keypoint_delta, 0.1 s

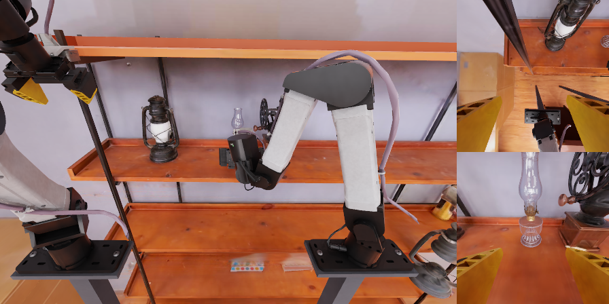R 49 329 601, -1 18 98, 100 -3 2, 94. L -380 113 456, -2 89 45, 100 0 5, 94. Camera 412, 1 48 88, 100 -1 0

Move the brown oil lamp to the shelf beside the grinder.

R488504511503493502503495499
